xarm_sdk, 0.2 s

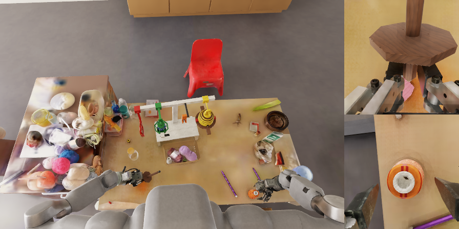R 163 -518 64, -10 26 -96, 99 3 -10, 75. L 284 184 69, 15 -58 -80, -98 -18 -5, 17. Camera 32 10 1451, 46 -1 -89, -4 -100 -1
right.set_servo_cartesian([163.4, -518.3, 64.4, -174.1, -15.1, 90.2])
right.set_gripper_position(723)
left.set_servo_cartesian([284.2, 184.1, 69.4, -176.4, -36.6, -81.6])
left.set_gripper_position(160)

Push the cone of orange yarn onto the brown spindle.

right.set_servo_cartesian([161.6, -515.4, 56.4, -174.0, -15.2, 90.4])
right.set_gripper_position(732)
left.set_servo_cartesian([284.1, 184.0, 69.3, -176.4, -36.6, -81.5])
left.set_gripper_position(0)
